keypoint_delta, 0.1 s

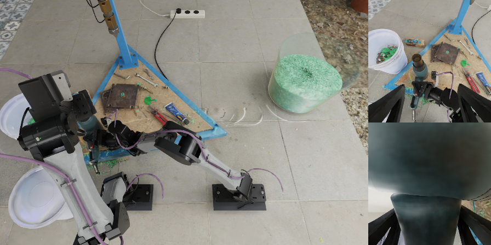R -402 827 353, -97 23 9, 24 94 24, 65. L -323 509 330, -30 65 69, 91 -1 41, 66. Camera 904, 0 89 46, 100 0 0

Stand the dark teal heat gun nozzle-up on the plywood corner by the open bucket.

R496482499510515508482439493 L500500500496500498504500502
